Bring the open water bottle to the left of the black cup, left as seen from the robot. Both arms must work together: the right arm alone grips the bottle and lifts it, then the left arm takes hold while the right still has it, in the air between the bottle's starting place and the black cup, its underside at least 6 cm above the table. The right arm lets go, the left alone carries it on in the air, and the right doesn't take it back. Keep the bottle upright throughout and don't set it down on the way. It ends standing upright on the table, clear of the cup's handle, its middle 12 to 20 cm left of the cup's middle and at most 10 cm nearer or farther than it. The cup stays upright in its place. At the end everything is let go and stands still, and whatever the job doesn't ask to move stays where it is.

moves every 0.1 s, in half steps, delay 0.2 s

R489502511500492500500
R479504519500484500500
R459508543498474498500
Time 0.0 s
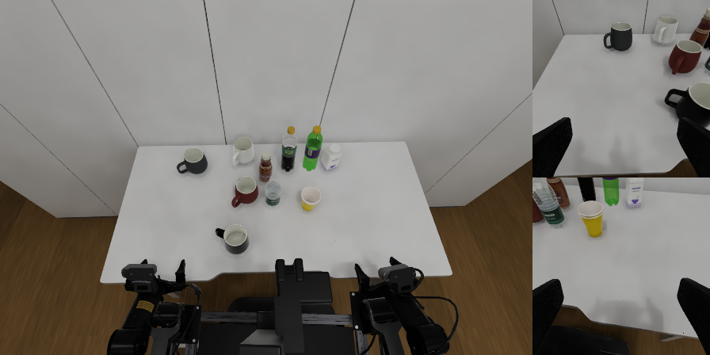C558 R584697304483551585598501519100 L435700304500551586600498500100

R440510560498464498500
R421512579498460498500
R410512590500460498500
R404510597502466498500
R400510599502470498500
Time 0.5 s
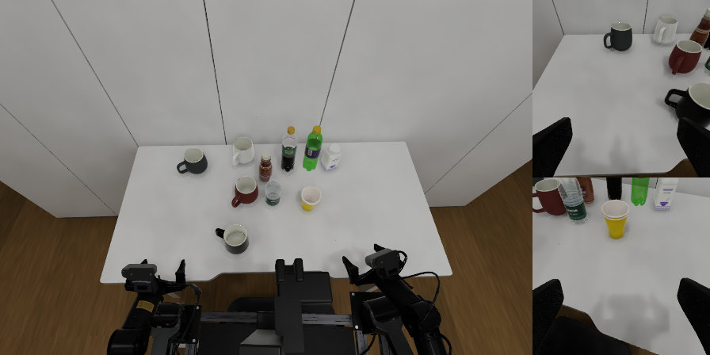C558 R574700314467554577592501539100 L435700304500551586600498500100

R401510601502480498494
R401510601504486498494
R401504603504488500500
R399502603504488502500
R399504603502488502500
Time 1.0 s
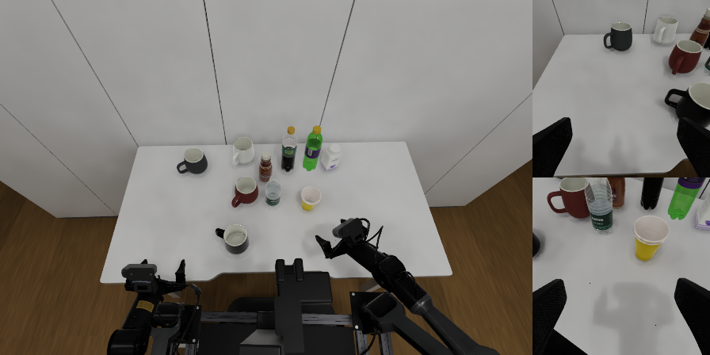C558 R555705333455557568584501555094 L435700304500551586600498500100

R399506601502490500500
R404506595502492500500
R410506590502492500500
R423506577502494500500
R434504565
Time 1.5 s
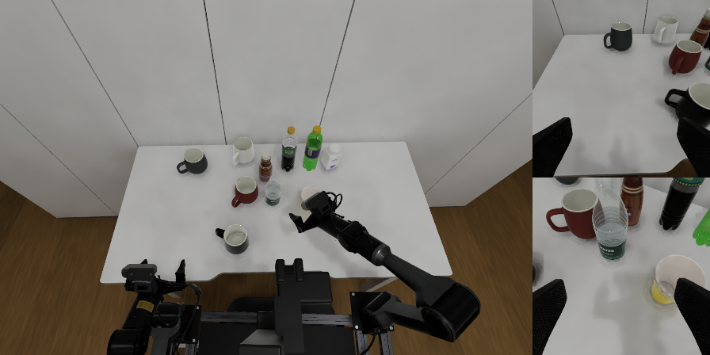C558 R535708354452560564580501560094 L435700304500551586600498500100

R449502548502496500495
R460500535502496502495
R475498522
R485498511
R490496505
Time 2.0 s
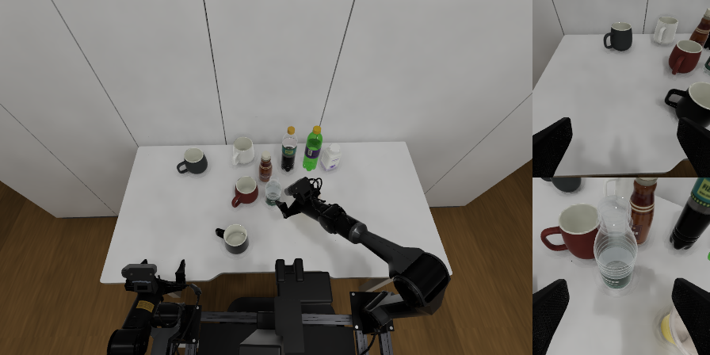C558 R525710365451561562579501561090 L435700304500551586600498500100

R492494505
R492494505
R492494505
R494496504
R496496502
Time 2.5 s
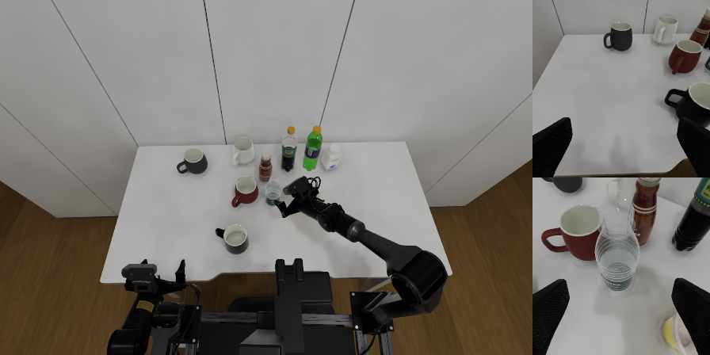C558 R524710365450561562579501562090 L435700303500551586600498500100

hold
hold
hold
hold
R487498513
